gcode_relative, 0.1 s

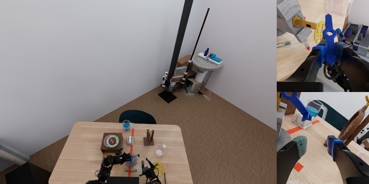R 244 -123 112, 91 41 -4, 38 -80 47, 34. L 247 -11 166, 24 -78 -57, 14 -55 82, 14. Camera -54 -70 1204, 71 1 -71, 2 -100 1

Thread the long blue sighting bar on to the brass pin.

T1 G91 G1 X10.1 Y-4.6 Z2.2 A2.6 B2.0 C-2.0 S33.7
T2 G91 G1 X8.0 Y1.9 Z8.2 A1.2 B-3.9 C-0.2 S0.0
